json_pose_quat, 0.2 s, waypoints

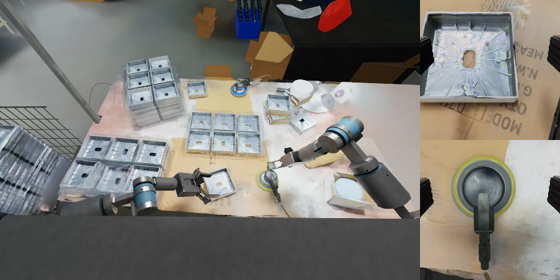R 418 -301 154, 26 5 -96, 18 -98 0, 91. L 350 -17 100, 24 -66 -71, -94 -35 1, 92. Base. Camera 56 0 905, 56 1 -83, 1 -100 0
{"right": {"position": [0.418, -0.301, 0.154], "rotation": [0.011, -0.987, -0.090, -0.132], "gripper": 0.091}, "left": {"position": [0.350, -0.017, 0.100], "rotation": [0.221, 0.761, -0.524, 0.311], "gripper": 0.092}, "base": [0.000, 0.000, 0.000]}

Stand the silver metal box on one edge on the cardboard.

{"right": {"gripper": 0.093}, "left": {"position": [0.344, -0.042, 0.056], "rotation": [0.219, 0.762, -0.523, 0.313], "gripper": 0.093}, "base": [0.000, 0.000, -0.001]}
